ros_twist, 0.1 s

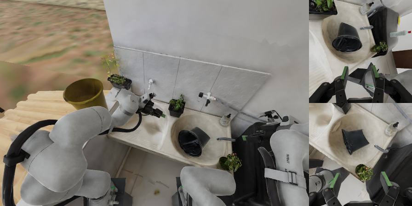R 192 -570 440, 44 13 -89, 28 -96 0, 91. L 401 -99 335, -5 -78 -63, -48 -53 70, 57. Camera -117 -41 1072, 66 -1 -75, -1 -100 0

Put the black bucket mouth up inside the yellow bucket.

right_twist: {linear: {x: 0.000, y: 0.000, z: 0.000}, angular: {x: 0.00, y: 0.00, z: 0.00}}
right_gripper: {position: 0.091}
left_twist: {linear: {x: -0.014, y: -0.070, z: -0.060}, angular: {x: 0.02, y: 0.16, z: 0.16}}
left_gripper: {position: 0.056}
